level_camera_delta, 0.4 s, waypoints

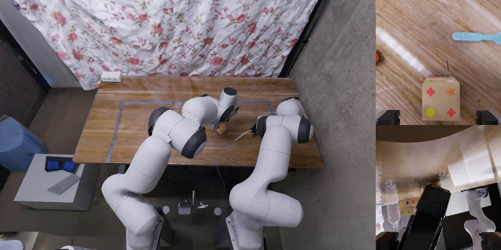R 424 1077 675, -96 10 -26, 24 -18 -95, 76. L 200 1039 705, -1 100 -1, 78 1 63, 71. Camera 1128, -1 83 56, 100 1 0

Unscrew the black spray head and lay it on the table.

R497471533500500500502 L502543502501500499501
